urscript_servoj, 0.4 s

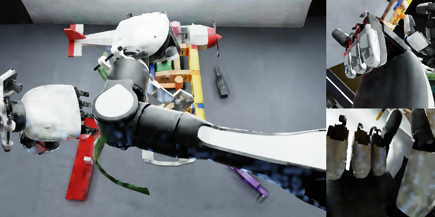R joints -13 -117 94 -83 -75 16, 534 80 166, 27 26 -93, -96 18 -23, 16, tips 38 93 68, 40 53 73, 25 72 4, 40 72 -9, 54 69 -26. L joints 42 -52 81 75 -57 17, 417 237 99, -36 -16 -92, 27 -96 6, 29, tips 30 -96 69, 31 -43 70, 17 -69 6, 31 -69 -8, 46 -70 -20. Camera 169 52 745, 44 0 -90, 0 -100 0
servoj([-0.2187, -2.0369, 1.6455, -1.4567, -1.3007, 0.2747]) # right
rq_move(213) # right
set_thumb([0.038, 0.093, 0.068]) # right
set_index([0.040, 0.053, 0.073]) # right
set_middle([0.025, 0.072, 0.004]) # right
set_ring([0.040, 0.072, -0.009]) # right
set_little([0.054, 0.069, -0.026]) # right
servoj([0.7302, -0.9080, 1.4217, 1.3170, -1.0023, 0.2938]) # left
rq_move(180) # left
set_thumb([0.030, -0.096, 0.069]) # left
set_index([0.031, -0.043, 0.070]) # left
set_middle([0.017, -0.069, 0.006]) # left
set_ring([0.031, -0.069, -0.008]) # left
set_little([0.046, -0.070, -0.020]) # left

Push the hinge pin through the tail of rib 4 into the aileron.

servoj([-0.2187, -2.0369, 1.6455, -1.4567, -1.2987, 0.2747]) # right
rq_move(198) # right
servoj([0.7015, -0.9980, 1.4446, 1.5028, -1.1003, 0.4350]) # left
rq_move(188) # left
set_index([0.031, -0.042, 0.070]) # left
